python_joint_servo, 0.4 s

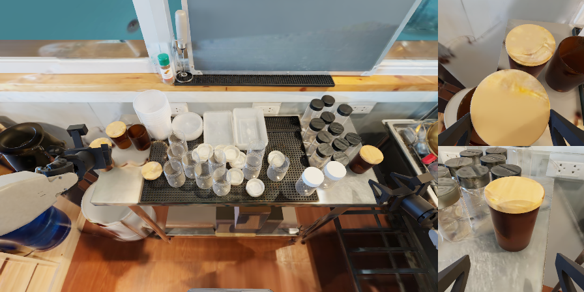R joints 32 -42 -13 99 -38 -1 20, 477 -477 68, 91 28 -31, 30 -96 1, 82. L joints 20 82 -53 -110 93 4 -32, 547 464 121, 77 10 -63, 14 -99 1, 71. Torso joints -117. Base. Head 0 55. Camera 158 60 721, 57 1 -82, 1 -100 0
right.servo_j([0.557, -0.732, -0.235, 1.731, -0.659, -0.016, 0.351])
right.gripper.move(0.082)
left.servo_j([0.344, 1.437, -0.931, -1.916, 1.617, 0.071, -0.565])
left.gripper.move(0.071)
torso.move(-0.117)
base.move(0.000, 0.000, 0.000)
head.move(0.000, 0.966)

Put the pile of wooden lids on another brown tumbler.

right.gripper.move(0.084)
left.servo_j([0.328, 1.462, -0.940, -1.888, 1.619, 0.047, -0.519])
left.gripper.move(0.030)
